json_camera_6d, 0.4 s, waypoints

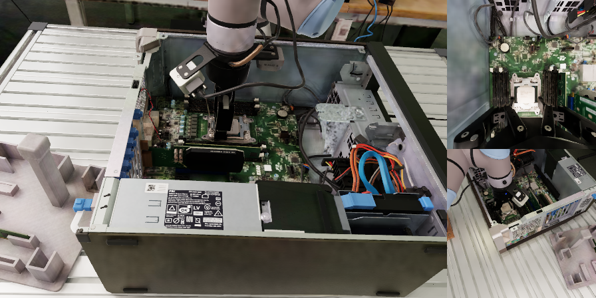R -7 -50 669, -11 68 72, 1 73 -69, 60. Camera 492, 8 -67 -73
{"arm": {"position": [-0.007, -0.050, 0.669], "rotation": [0.994, 0.066, 0.087, 0.012, 0.727, -0.687], "gripper": 0.060}}

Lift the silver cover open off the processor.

{"arm": {"position": [-0.006, -0.052, 0.667], "rotation": [0.980, 0.127, 0.153, 0.013, 0.725, -0.688], "gripper": 0.058}}
